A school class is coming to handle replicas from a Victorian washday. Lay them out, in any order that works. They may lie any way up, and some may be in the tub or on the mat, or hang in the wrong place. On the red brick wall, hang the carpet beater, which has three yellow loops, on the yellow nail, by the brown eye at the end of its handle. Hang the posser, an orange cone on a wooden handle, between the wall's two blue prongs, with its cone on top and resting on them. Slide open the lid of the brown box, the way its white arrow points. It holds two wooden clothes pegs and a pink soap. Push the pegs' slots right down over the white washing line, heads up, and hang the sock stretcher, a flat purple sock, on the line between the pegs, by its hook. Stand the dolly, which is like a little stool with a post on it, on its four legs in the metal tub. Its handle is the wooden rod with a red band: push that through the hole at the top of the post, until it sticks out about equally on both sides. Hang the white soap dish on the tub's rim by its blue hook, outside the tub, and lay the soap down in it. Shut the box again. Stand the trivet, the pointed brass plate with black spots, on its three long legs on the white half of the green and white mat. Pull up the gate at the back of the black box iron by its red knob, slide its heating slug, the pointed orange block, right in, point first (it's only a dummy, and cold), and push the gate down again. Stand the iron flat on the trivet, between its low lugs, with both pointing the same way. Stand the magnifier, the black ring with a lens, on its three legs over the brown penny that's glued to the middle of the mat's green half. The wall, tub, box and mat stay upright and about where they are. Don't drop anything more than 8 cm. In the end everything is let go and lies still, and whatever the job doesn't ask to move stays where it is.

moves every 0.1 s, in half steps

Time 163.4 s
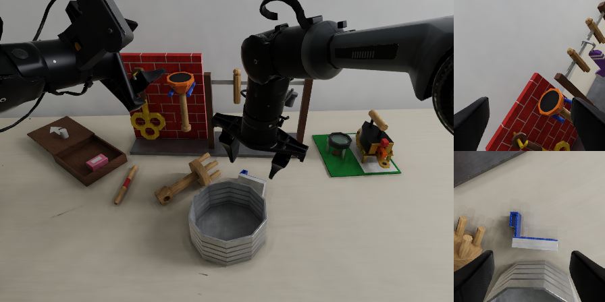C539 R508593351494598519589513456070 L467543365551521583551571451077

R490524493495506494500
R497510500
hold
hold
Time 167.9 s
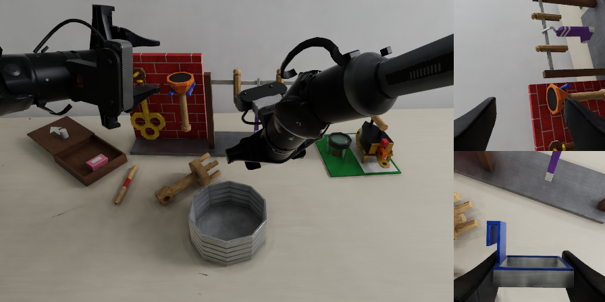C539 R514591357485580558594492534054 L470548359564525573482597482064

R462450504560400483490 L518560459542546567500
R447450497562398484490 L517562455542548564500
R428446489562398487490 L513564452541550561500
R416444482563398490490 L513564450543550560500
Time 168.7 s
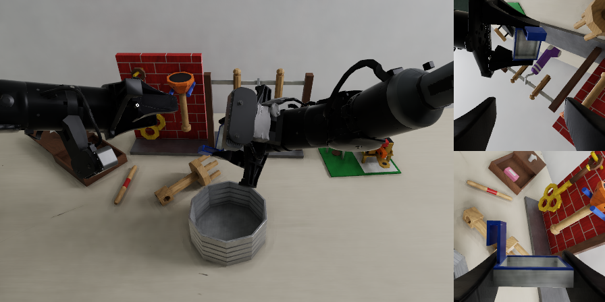C539 R492577353426545550515439578054 L474561346577538551437561548064

R424464481540442503490 L518546479516526522500
R444472485529458504490 L522542491506516512500
R467482490516476505490 L516532495501508506500
R481488496508488506490 L515522494499506504500
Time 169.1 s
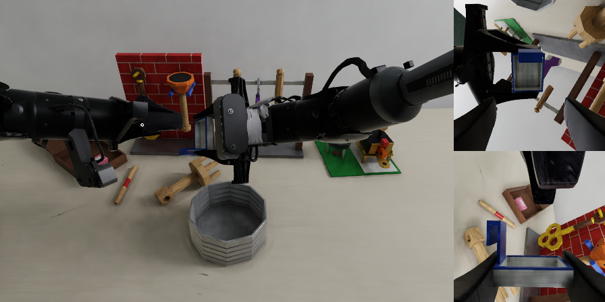C539 R485574351416538538498427569054 L475565345578541548437554556064

R488492499504494505490 L511514496
R490492500501496506490 L508512496
R490490503499498504490 L507512498
R490490503498498506490 L505514496
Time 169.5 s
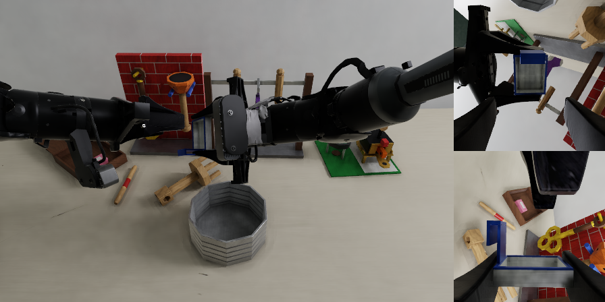C539 R484574351415537538497426568054 L476566345578541547437554557064

R493492502 L505512496
R496496499 L501508498
L501506498
L500504500
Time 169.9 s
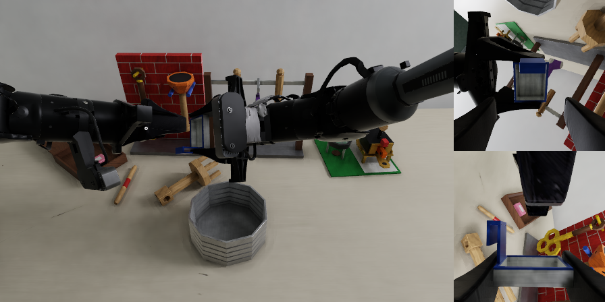C539 R483573351414536537498427568054 L477567344578542546438554557064

hold
hold
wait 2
L514508508500502497494
L526516515498504496494
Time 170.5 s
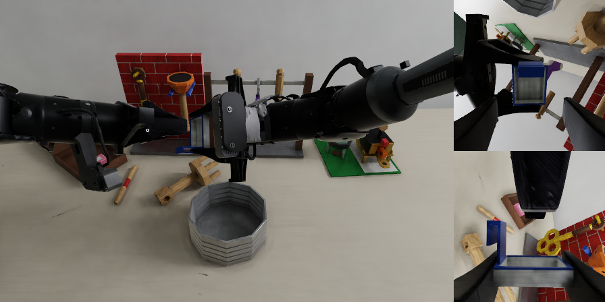C539 R483573351414536537498427568054 L478568345578542546438554557060

L542522524
L550520530
L546514529
L536510525
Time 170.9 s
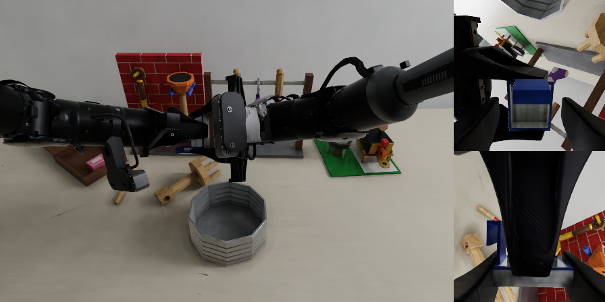C539 R483573351414536537498427568054 L485573349580542544439555558059

L521504516
L510498510
L502494507
L501494506
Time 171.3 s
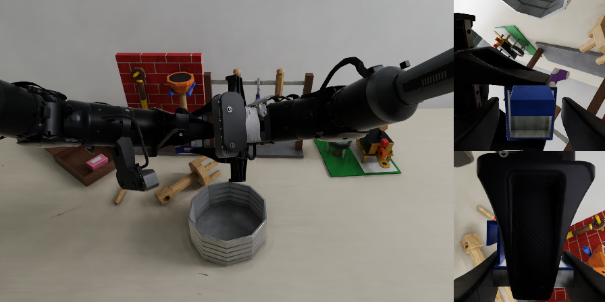C539 R483573351414536537498427568054 L487573350579542544439555558059

L499494504
L499494504
L500496503
L500496503
hold
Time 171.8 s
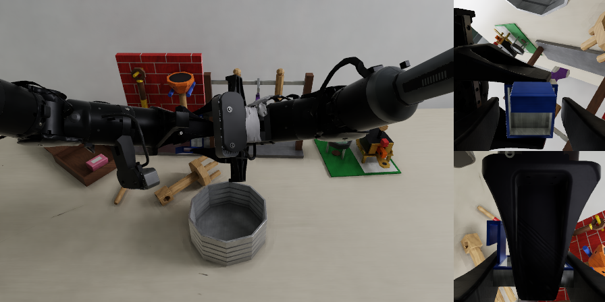C539 R483573351414536537498427568054 L487573350579541545439555557059

hold
hold
hold
L500500500500500500460
L500500500500500500460
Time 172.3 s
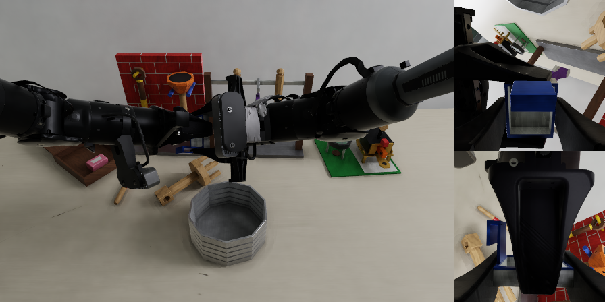C539 R483573351414536537498427568054 L487573350579541545439555557043

L500500500500500500460
L500500500500500500460
L500500500500500500460
L500500500500500500460
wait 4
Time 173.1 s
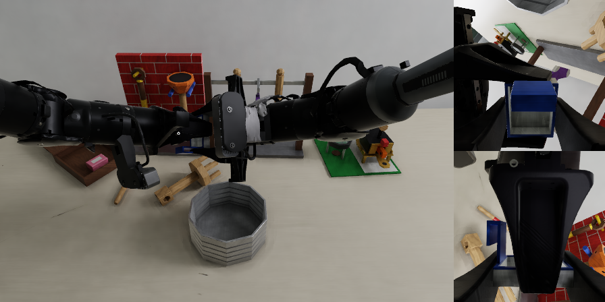C539 R483573351414536537498427568054 L487573350579541545439555557042

R500500500500500500518
R500500500500500500518
R500500500500500500514
hold
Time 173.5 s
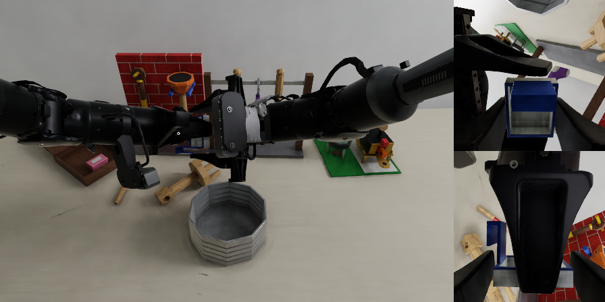C539 R483573351414536537498427568070 L487573350579541545439555557042

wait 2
R524492491
R547484481
R584462488503512500500
R608444499504524498500
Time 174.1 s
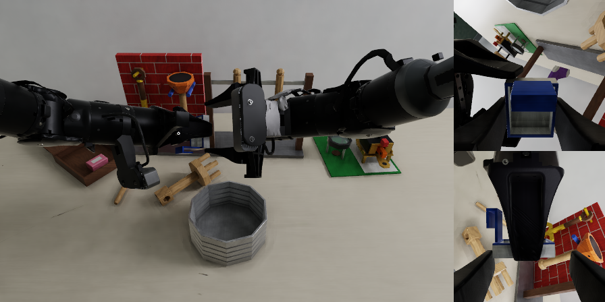C539 R492568350416535540502427568070 L487573351579541545439555557042

R622426527506544499500 L503494500491484496490
R632414557506560502500 L505492496480468493490
R627424558503564502500 L502488487461444486490
R622438547499562504500 L497484480447426480490
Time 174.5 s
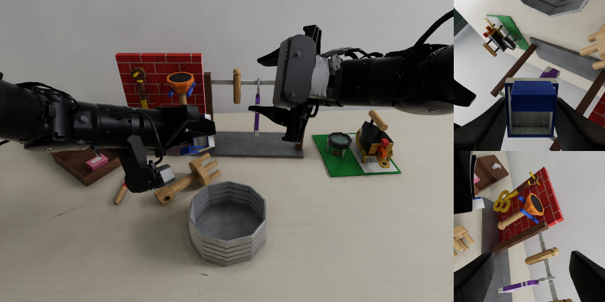C539 R510555357428531563521424561070 L488573350573544552433561543042

R594460528498548503500 L482498471436414475490
R571476516496536502500 L469514464430406473490
R539494504497520500500 L455534453426404472490
R521504498497510498500 L448546446425404473490
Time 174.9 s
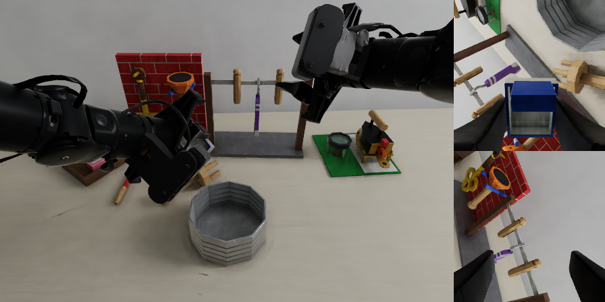C539 R522547362444529577536425555070 L484576344546561565438574474042

R511510496 L446554439425402476490
R506510495 L448556433427402477490
R506510495 L456554429427402480490
R506510495 L465546431432404481490
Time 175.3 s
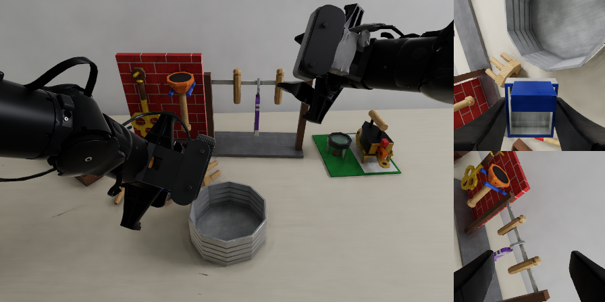C539 R523548362444530578537425555070 L476585334522581555470559425042

R504508495 L478540433436410485490
R502504497 L487542435438416489490
L496536439440424493490
L503528442444428495490
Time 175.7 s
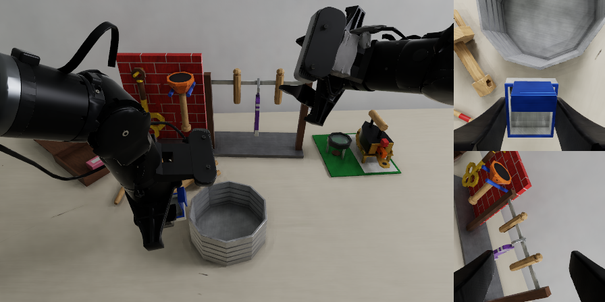C539 R523548361445531578536425555070 L474591324506595531516530406042

L512522451448434496490
L517520458451438498490
L516526472463456500490
L513532482476472499490
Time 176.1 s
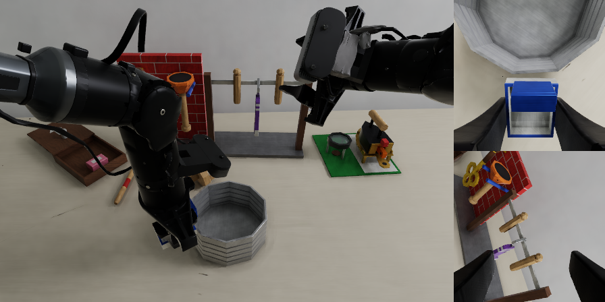C539 R523548361445531578536425555070 L477596317501600504550503413042

L506524492487486500490
L498512499494492501490
hold
L498498503
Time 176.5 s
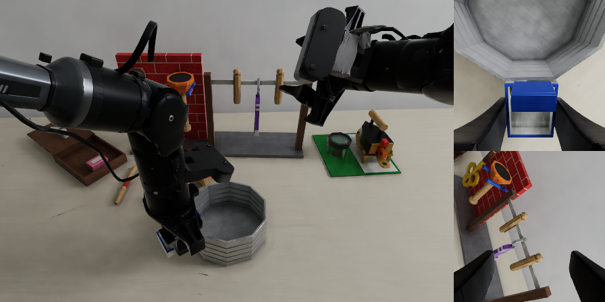C539 R523548361445531578536425555070 L478598316501600501553500415042

L498498503
L496498502
L496498502
hold
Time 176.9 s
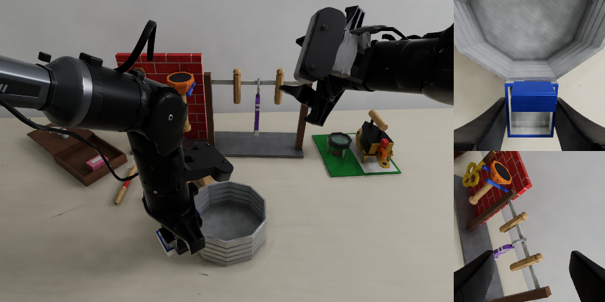C539 R523548361445531578536425555070 L478598316501600501554500416042

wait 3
L500506500
L502512501
L502514501
L500520500
L500522500
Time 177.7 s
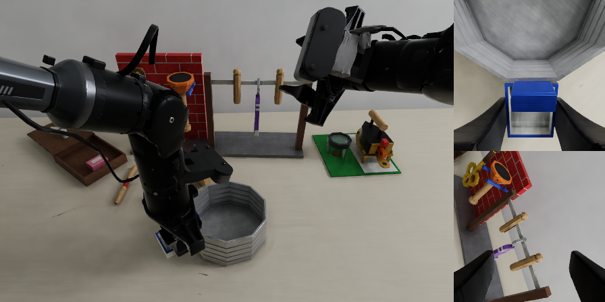C539 R523548361445531578536425555070 L478599316500600500554500416042

L500520500
L498516499
L498510499
L498508499
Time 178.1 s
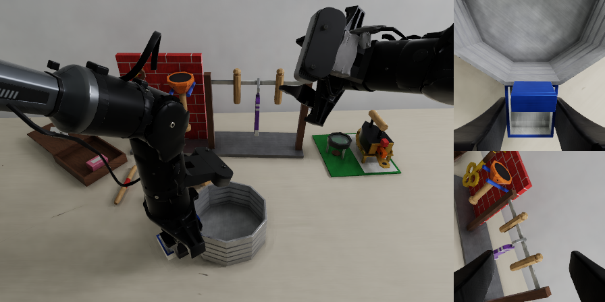C539 R523548361445531578536425555070 L478601316500600500554500416042

L498508499
L498508499
L500506500
hold
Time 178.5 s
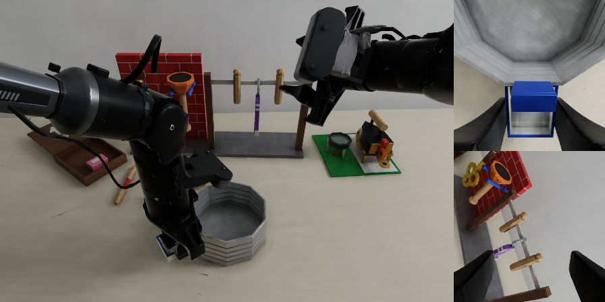C539 R523548361445531578536425555070 L478602316500600500554500416042

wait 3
L501504498
L501508498
L501510498
L501510498
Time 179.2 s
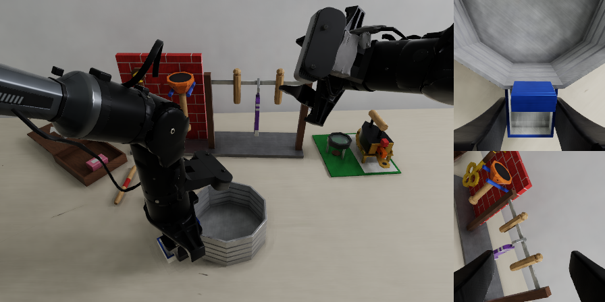C539 R523548361445531578536425555070 L478603316500600500554500416042

L503510500502500501490
L503510500
L503508500
hold
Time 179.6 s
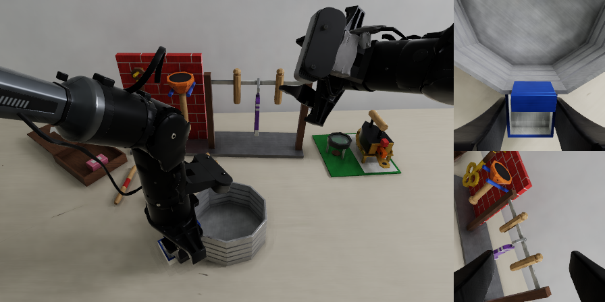C539 R523548361445531578536425555070 L478604316501600500555500416042

hold
hold
hold
hold
L501506498
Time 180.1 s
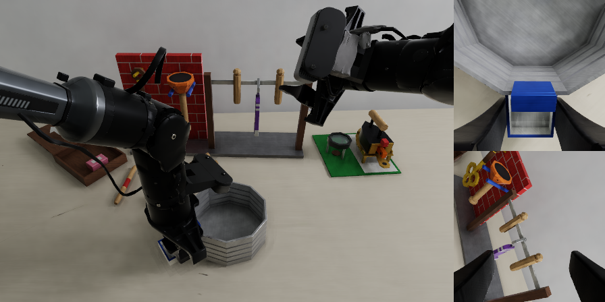C539 R523548361445531578536425555070 L478605316501600500555500417042

L501510498
L502516497
L501512498
L501506498
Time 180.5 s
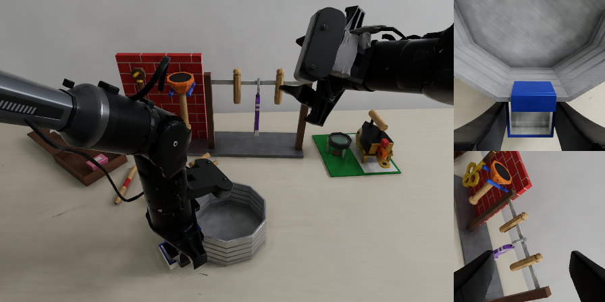C539 R523548361445531578536425555070 L478606316500600500555500416042

hold
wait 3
L500500500499500502514
L500500500499500502513
L500500500499500502511
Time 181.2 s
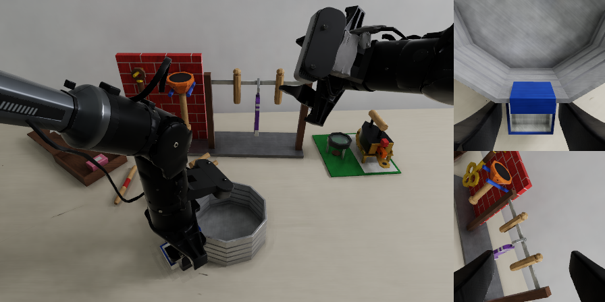C539 R523548361445531578536425555070 L478607316500600500555500416054

hold
hold
hold
L502476501502500497500
L500458500504500495500
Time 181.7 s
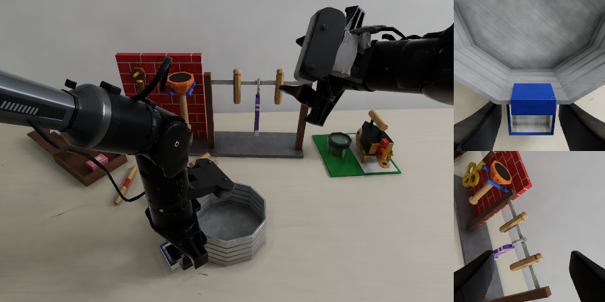C539 R523548361445531578536425555070 L478607316500600501555501416054

L493430502508498493500
L488408509510498490500
L458410539509492484500
L429420567509484482500
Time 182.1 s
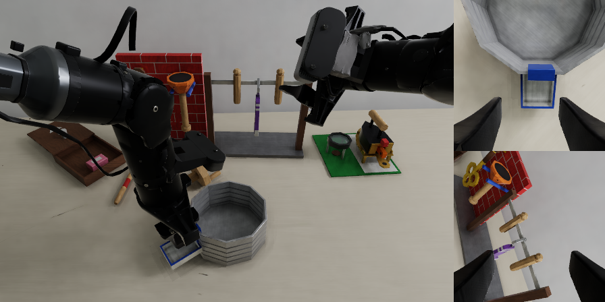C539 R523548361445531578536425555070 L475594320505600506557502418054

L408440599511480478500
L400454613512478477500
L397468620514480478500
L397476623514480481500
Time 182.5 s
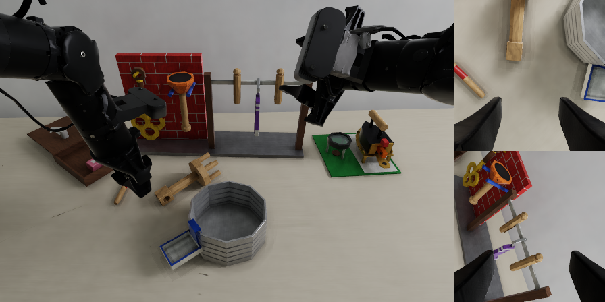C539 R523548361445531578536425555070 L458587338515598513567500426054

L395490623515482484500
L391498621516482485500
L385506616520484487500
L382510614521484488500
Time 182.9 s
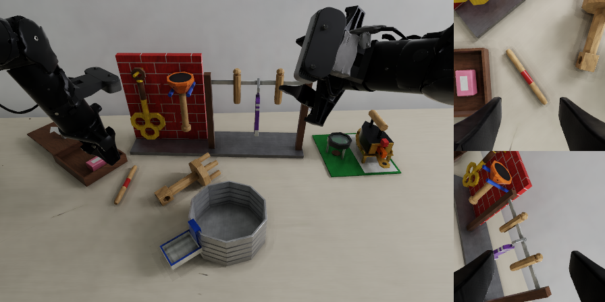C539 R523548361445531578536425555070 L442587355519596521574500433054

L393516599520488490500
L404520588518490493500
L439524561511494496500
L469526542506498495500
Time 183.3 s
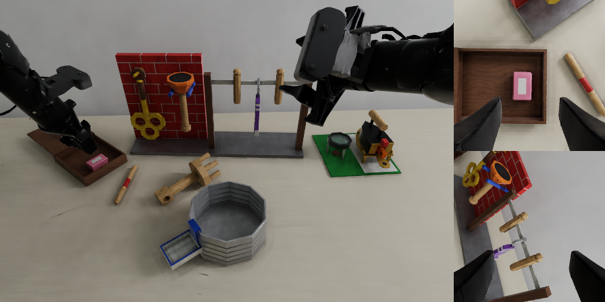C539 R523548361445531578536425555070 L425593370521593529578502438054

L488514523
L496502515
L498494509
L498492509
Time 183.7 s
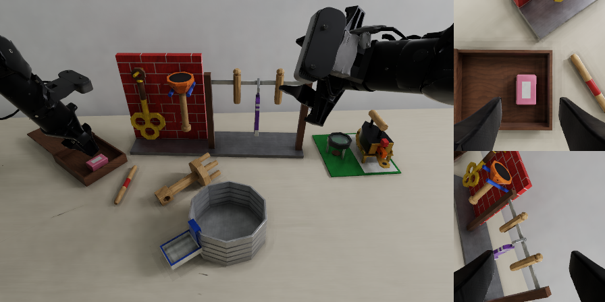C539 R523548361445531578536425555070 L424595371522593529578501437054

L497492508
L497492508
L495494506
L496494505
